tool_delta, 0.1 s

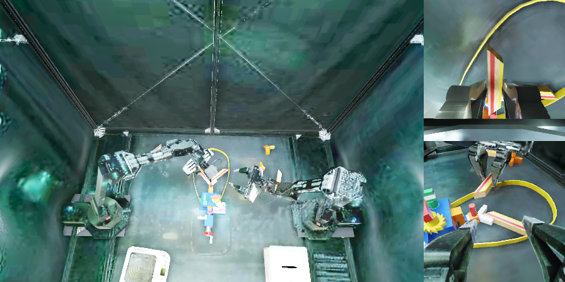R 124 1124 371, -88 31 36, 38 -1 93, 51. L -28 1167 419, 14 97 -20, 75 3 66, 17. Camera 1231, 2 90 44, 100 -2 0

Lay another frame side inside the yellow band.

R486504497499496501501 L502512501497499499483
